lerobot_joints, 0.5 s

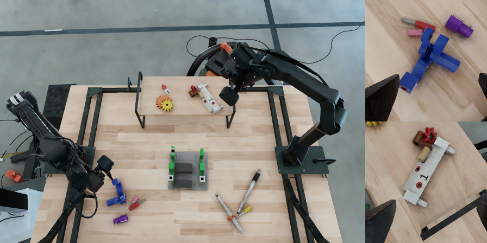R joints -34 90 100 -73 0 -2, 206 -167 281, 24 39 -89, 84 -54 -1, 80. L joints -47 46 33 -49 -5 -8, -137 315 127, -29 -37 -88, -79 62 0, 80. Camera -295 -10 1042, 43 2 -90, 0 -100 -2
{"right_j1.pos": -34.1, "right_j2.pos": 90.3, "right_j3.pos": 99.9, "right_j4.pos": -72.7, "right_j5.pos": -0.2, "right_j6.pos": -1.7, "right_grip.pos": 100, "left_j1.pos": -47.1, "left_j2.pos": 45.8, "left_j3.pos": 33.0, "left_j4.pos": -49.1, "left_j5.pos": -4.9, "left_j6.pos": -7.6, "left_grip.pos": 100}

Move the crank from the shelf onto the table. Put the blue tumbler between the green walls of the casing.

{"right_j1.pos": -22.5, "right_j2.pos": 103.1, "right_j3.pos": 105.5, "right_j4.pos": -69.2, "right_j5.pos": 19.9, "right_j6.pos": 17.3, "right_grip.pos": 85, "left_j1.pos": -37.3, "left_j2.pos": 54.5, "left_j3.pos": 37.6, "left_j4.pos": -50.3, "left_j5.pos": 7.0, "left_j6.pos": 18.5, "left_grip.pos": 46}
